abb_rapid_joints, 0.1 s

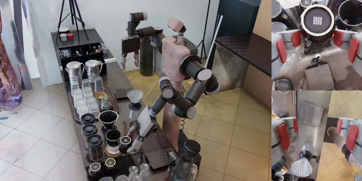R joints 3 109 -138 73 79 -134 -8, 316 -205 286, 1 -8 -100, -100 -9 0, 106. L joints -146 -65 102 -90 -39 111 -3, 568 506 185, 46 -14 -88, -29 -96 0, 68. Camera 883 1471 1266, -29 -77 -56, -94 35 0
T_ROB_R: MoveAbsJ [3.4,108.7,-138.2,73.2,79.0,-134.5,-8.2], vmax, fine, tool0;
T_ROB_R: g_MoveTo 105.8;
T_ROB_L: MoveAbsJ [-146.2,-64.6,102.2,-90.0,-39.1,111.1,-2.5], vmax, fine, tool0;
T_ROB_L: g_MoveTo 68.0;

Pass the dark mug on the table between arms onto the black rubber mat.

T_ROB_R: g_MoveTo 105.9;
T_ROB_L: MoveAbsJ [-145.5,-64.5,102.0,-90.0,-39.4,110.5,-1.3], vmax, fine, tool0;
T_ROB_L: g_MoveTo 16.1;
